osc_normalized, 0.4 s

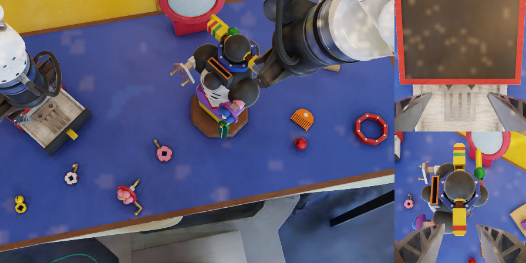R 375 -127 467, 34 24 -91, 58 -81 0, 34. L 456 291 259, 9 7 -99, 66 -75 0, 62. Camera 78 31 1036, 34 -5 -94, -15 -99 0

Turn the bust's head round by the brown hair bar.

[0.027, 0.019, -0.076, -0.001, 0.008, 0.002, 0.29, 0.012, 0.007, -0.101, -0.001, -0.002, 0.003, -0.39]
